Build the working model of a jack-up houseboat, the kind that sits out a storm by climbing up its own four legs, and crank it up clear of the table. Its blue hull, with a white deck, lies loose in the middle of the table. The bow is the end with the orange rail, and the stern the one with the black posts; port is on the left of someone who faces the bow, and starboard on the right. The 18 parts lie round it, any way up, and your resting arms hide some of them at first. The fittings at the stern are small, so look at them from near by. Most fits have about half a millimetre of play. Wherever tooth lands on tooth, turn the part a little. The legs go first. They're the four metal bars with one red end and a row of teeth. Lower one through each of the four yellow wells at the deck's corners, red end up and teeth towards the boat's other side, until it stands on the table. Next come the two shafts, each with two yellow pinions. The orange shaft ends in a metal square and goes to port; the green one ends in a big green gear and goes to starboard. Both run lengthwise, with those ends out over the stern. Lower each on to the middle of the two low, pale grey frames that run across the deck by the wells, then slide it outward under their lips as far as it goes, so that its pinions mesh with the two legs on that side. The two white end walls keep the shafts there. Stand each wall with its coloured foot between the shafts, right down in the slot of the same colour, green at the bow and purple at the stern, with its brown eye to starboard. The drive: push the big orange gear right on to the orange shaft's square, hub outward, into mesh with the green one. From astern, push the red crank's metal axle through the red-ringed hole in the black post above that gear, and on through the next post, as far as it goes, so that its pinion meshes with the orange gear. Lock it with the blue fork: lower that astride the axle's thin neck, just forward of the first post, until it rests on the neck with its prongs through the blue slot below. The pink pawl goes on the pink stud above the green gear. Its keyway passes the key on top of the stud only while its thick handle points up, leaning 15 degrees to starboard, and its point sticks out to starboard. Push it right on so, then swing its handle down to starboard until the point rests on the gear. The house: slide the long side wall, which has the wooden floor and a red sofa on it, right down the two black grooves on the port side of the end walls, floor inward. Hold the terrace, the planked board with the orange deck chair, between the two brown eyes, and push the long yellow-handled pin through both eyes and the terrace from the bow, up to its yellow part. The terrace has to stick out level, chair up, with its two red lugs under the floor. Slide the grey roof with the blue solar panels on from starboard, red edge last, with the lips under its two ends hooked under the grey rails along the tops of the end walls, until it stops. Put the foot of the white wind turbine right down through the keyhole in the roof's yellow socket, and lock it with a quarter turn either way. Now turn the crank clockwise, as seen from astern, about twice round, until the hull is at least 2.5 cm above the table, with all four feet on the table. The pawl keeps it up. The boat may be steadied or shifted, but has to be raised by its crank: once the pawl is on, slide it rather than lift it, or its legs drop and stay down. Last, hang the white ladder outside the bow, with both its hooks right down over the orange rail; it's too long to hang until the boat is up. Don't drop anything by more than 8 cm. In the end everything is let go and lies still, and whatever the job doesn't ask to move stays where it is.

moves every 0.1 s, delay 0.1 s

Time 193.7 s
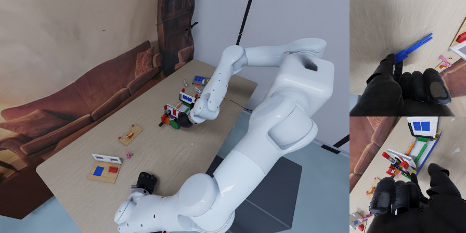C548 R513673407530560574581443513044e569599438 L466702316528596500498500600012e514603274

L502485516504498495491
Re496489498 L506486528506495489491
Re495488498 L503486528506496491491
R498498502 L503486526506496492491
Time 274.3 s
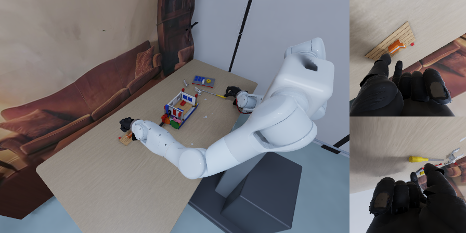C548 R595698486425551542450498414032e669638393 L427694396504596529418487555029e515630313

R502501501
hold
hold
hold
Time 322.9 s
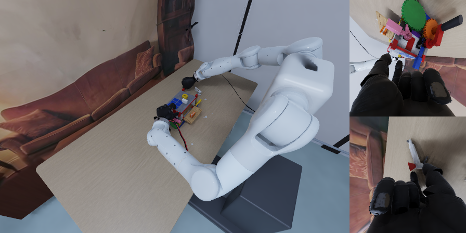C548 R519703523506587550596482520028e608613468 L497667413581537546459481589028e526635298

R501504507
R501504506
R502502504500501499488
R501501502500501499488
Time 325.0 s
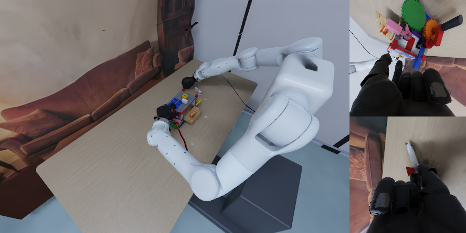C548 R519704525507587550596481520012e605614466 L497667413581537546459481589028e526635298

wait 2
R500485498 L502498498499498493506
R500471496501499501491 L504496495499496486506
R498475498 L504499495499497490500
R497479487500497503491 L503500496499498492500
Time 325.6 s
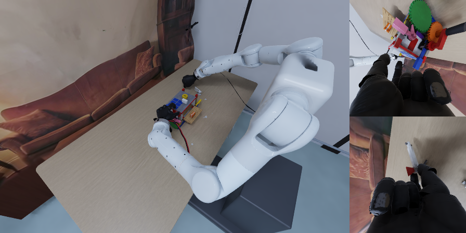C548 R520697524505586551596482520012e613610471 L498666412583527549453488587032e527635296

R500476479501495504491 L503497497499498490500
R501471478501495505491 L503498495498497489500
R499472475501495505491 L503498495499497488500
R499472473502494505491 L503498495499497488500
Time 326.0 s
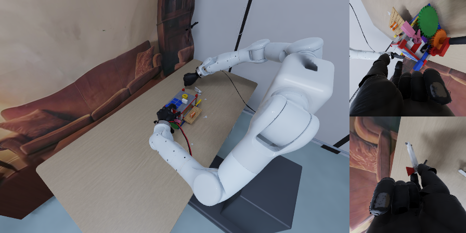C548 R520689517499586552596486526012e622606475 L499665410584515551449495586032e527635294

R500473473502494506491 L503498496499497489500
R500483485501496504491 L502499497499499494500
R500485483501496503491 L503499497499499493500
R501481476502495505491 L503497496499497490500
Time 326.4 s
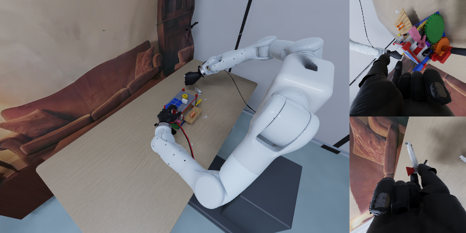C548 R521680508489584553594492532012e630602477 L500664409584504554446504584032e529635292

R500477471502494506491 L504498495499497489500
R501487482501496503491 L502499497499499493500
R501488482501496504491 L502499497499499493500
R502484476502495505491 L502497496499497490500
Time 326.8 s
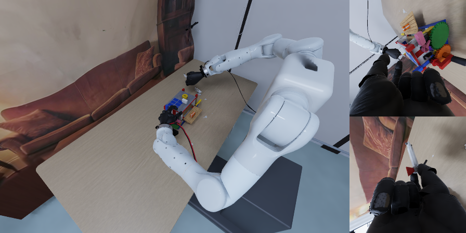C548 R521672498479582554592498539012e637600478 L500662408582492557444513582032e530635290

R503482469502493506491 L504498495499497489500
R502489481501496503491 L503499497499499494500
R503492482501496503491 L502499497499499493500
R502487475502494505491 L502497497499497490500
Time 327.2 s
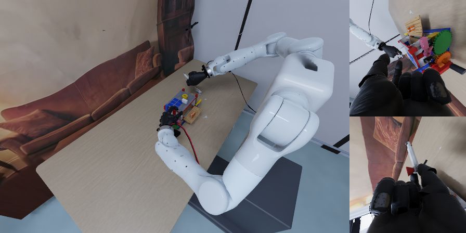C548 R521666488469578554589503546012e641598478 L501661406578483560444521580032e532635287

R503485468502493506491 L504498496499497489500
R502492480501496503491 L503498497500499493500
R503493480501496503491 L503499497499498493500
R503488474502495505491 L502497496499497490500
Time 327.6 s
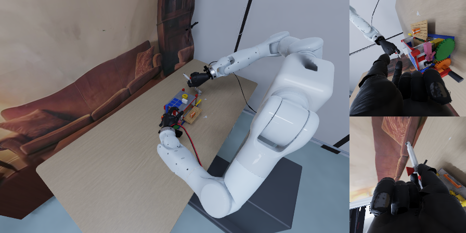C548 R522661478460575553584508553012e645597477 L502661405573473563444530578032e533634285

R503487467502493506491 L504497495499497488500
R502493480501496503491 L502498497499499493500
R503494481501496503491 L503499497499499494500
R503490474502494505491 L502497496499497490500
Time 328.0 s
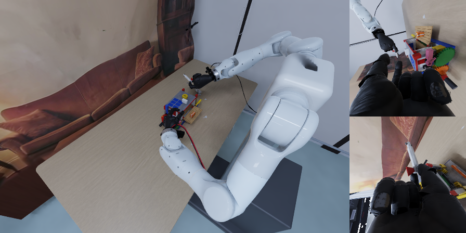C548 R522656469451571551580512559012e647596477 L503660404568466565446537576032e535634283

R504490466502493506491e507505497 L504497495499497488500
R503495480501496503491e505505497 L503498497500499494500
R502495480500496504491 L502498498500499494500
R501491473502495506491 L502497497499497490500
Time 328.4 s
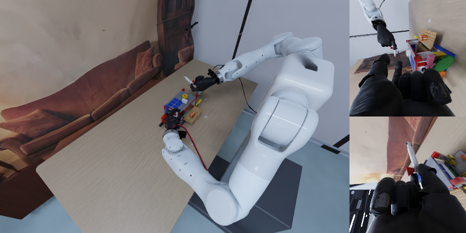C548 R523653458442566548574516566012e649597476 L504658403561458567449544574032e537634281

R503491465502493506491 L504497495499497488500
R502496478500495503491 L503498497499498493500
R502497478501496504491 L502499497499498494500
R502494470502494506491 L502497496499498490500
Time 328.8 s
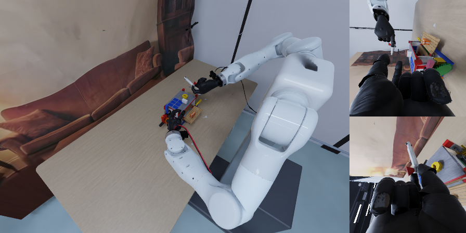C548 R524649448434560546567519572012e649598476 L505657402552451570453552571032e539633279

R503495462501492506491 L504497495499497488500
R502496464502492506491 L504496496499497489500
R502497463502492506491 L504497496499497489500
R503497462501492507491 L503496496499497488500
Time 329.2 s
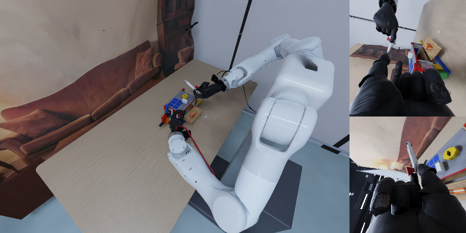C548 R525647433423550539555523580012e648601476 L506656400539444573460561568032e541632276

R502499478500496504491 L502498497500499493500
R502503478501496503491 L502498497500499494500
R501503470502494506491 L502497496499497490500
R503505463501492506491 L504497496499497488500
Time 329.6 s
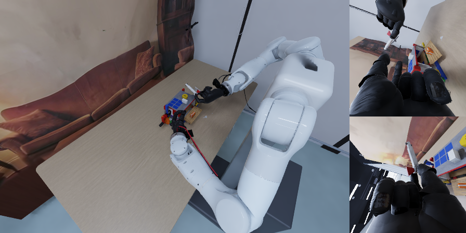C548 R525646421416542533546525585012e645605475 L507655399528440574467567567032e543631274

R503509466502493506491 L504497496499497489500
R502511471502494505491e491519493 L503497496499497490500
R501512476501495503491e493517493 L503497497499498492500
R500508482500496503491 L502498498499499494500
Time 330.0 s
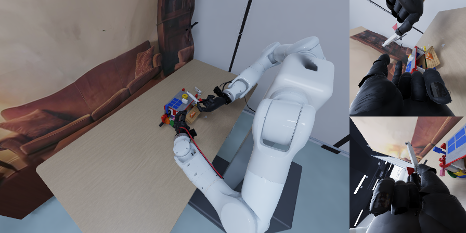C548 R526649410410536526536526589012e641611473 L508654398517437576474571565032e546631272

R500505486500497503491 L502498498500499496500
R500504494 L503496502500499497500
R500503498 L505495505500499497500
L505494506500499497500
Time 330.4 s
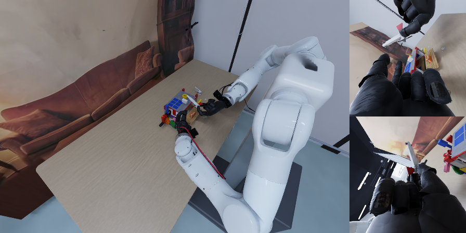C548 R526651405408533523532527591012e639614472 L509652398512437577477573564032e547630271

L505495505
L505495504500500498500
L505496505
Re496496503 L505496505500499498500
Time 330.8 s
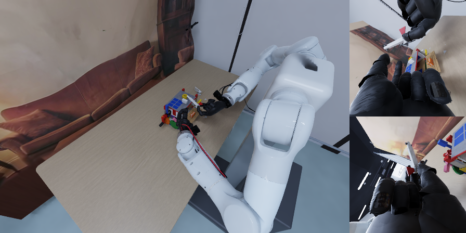C548 R526651405408532523532527591012e639614472 L511651400510437577479574564032e548631271

Re496495503 L504497503
L503499501
hold
hold
